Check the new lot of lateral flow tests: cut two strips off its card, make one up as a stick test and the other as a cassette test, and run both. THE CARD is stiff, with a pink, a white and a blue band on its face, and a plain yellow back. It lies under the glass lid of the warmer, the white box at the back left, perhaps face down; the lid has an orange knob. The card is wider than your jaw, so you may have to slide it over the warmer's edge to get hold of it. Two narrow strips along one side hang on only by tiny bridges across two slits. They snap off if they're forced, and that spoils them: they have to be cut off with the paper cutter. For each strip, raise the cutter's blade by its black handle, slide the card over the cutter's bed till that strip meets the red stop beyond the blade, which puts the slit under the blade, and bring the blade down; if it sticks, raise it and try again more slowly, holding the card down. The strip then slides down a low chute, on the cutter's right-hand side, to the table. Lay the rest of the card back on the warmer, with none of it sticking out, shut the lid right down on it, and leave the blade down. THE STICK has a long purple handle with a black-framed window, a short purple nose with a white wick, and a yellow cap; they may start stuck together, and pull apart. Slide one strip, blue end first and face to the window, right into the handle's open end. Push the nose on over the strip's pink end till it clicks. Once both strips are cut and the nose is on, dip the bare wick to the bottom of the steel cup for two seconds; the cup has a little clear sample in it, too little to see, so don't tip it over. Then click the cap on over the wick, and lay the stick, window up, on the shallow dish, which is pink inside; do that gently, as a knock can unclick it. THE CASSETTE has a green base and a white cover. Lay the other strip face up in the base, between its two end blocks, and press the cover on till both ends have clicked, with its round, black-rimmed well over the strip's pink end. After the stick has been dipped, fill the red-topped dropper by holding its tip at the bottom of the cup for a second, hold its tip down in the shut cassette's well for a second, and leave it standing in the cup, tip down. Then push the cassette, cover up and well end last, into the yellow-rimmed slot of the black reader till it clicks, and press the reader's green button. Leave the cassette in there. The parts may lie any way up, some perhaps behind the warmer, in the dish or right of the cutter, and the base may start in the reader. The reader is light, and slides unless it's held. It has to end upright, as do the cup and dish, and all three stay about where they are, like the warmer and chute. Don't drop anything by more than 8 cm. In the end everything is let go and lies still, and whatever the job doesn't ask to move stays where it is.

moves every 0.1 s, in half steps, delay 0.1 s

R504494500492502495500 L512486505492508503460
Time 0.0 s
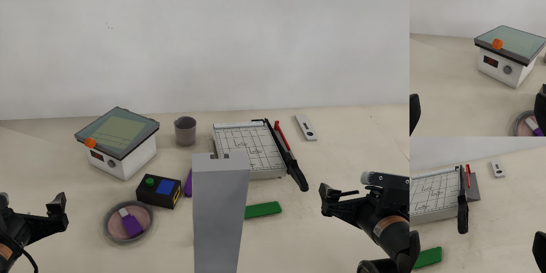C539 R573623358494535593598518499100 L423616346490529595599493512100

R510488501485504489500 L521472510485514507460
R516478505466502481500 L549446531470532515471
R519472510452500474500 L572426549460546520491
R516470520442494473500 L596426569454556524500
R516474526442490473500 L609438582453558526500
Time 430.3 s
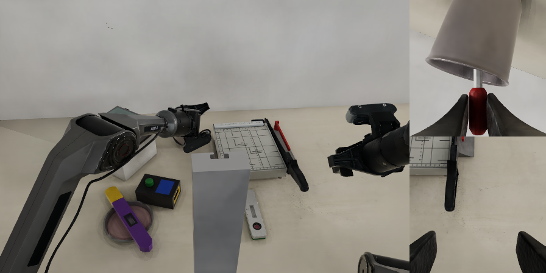C539 R577614367494581558600500510070 L482637446483549585410528466015

L496510500
L494510499
L494510499
L496510500
L496510500
L496510500
L496512500
L496510500
L496510500
L496508500
L496508500
L496508500
L496508500
L496508500
L496508500
L496508500
L496508500
L496508500
L496506500
L496506500
L496508500
L496506500
L496506500
L496506500
L496504500
L496504500
L498502500
L496502500
L498500500
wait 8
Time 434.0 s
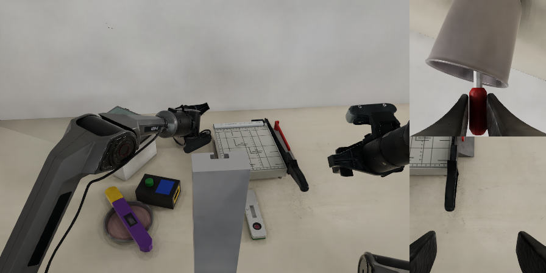C539 R577614367494581558600500510070 L482638446483550585411529466015

hold
L498464500
L496428498
L496390498
L500354500506498497490
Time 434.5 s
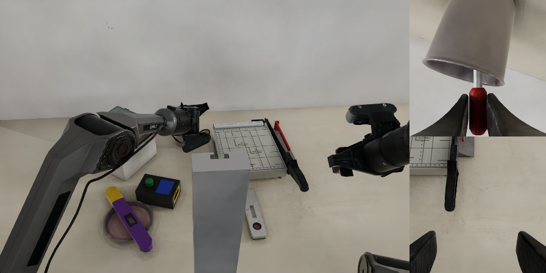C539 R577614367494581558600500510070 L482636446483553583410526465015

L502332500508498497490
L500332498509498495490
L500372496506498497490
L499412494506498497490
L503448490503494486490
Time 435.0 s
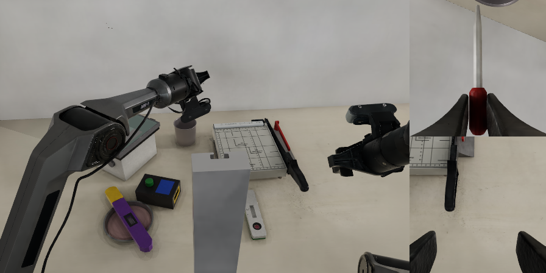C539 R577614367494581558600500510070 L482613447484551584409526467015

L507464485502490476490
L516466473498482452490
L525464464498474434490
L530466455493468421490
L530472453491464419490
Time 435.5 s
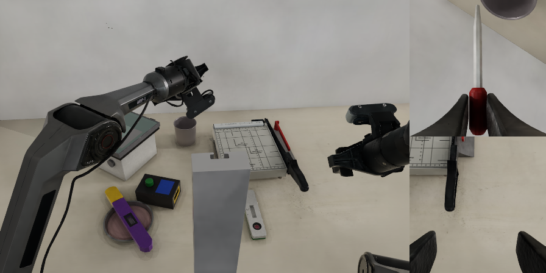C539 R577614367494581558600500510070 L484611442489560579424547454015

L533476451487462419490
L533480451485460418490
L531480451483458420490
L533482451481456422490
L533482451479454426490
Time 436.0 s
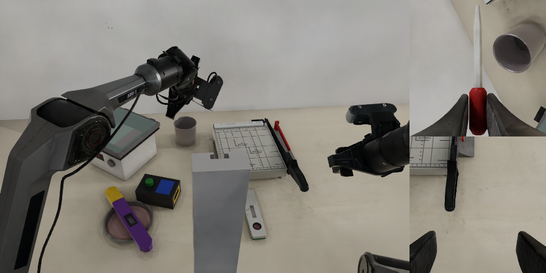C539 R577614367494581558600500510070 L490612434501571571465566434015

L533484449476452428490
L521480464483466448490
L512476477493480469490
L505474488499490486490
L501472494503494492490
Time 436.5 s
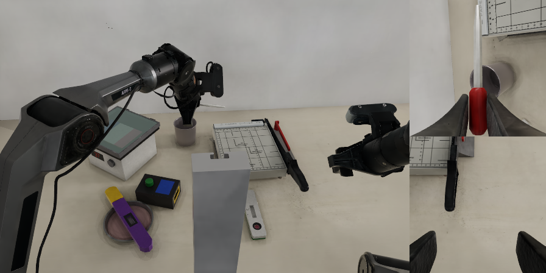C539 R577614367494581558600500510070 L494614427511578562503562422015

L500472496505494492490
L500472496505494494490
L502470498505496494490
L502470498505496492490
L502470498505496494490
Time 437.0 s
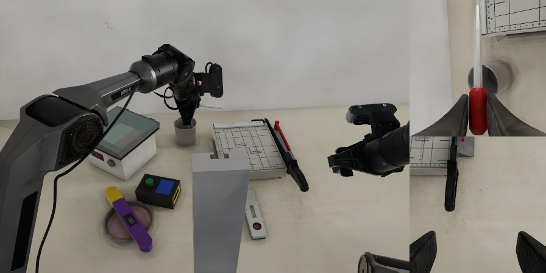C539 R577614367494581558600500510070 L493614426510578561504561421015

L502468498505496494490
L504468498505496494490
L504468498505496494490
L504468498505496494490
L504468498507496495490
L504470498507496495490
L504470498505496492490
L504470498505496492490
L504470498505498492490
L504470498507498495490
L504470498507498495490
L506468499507498495490
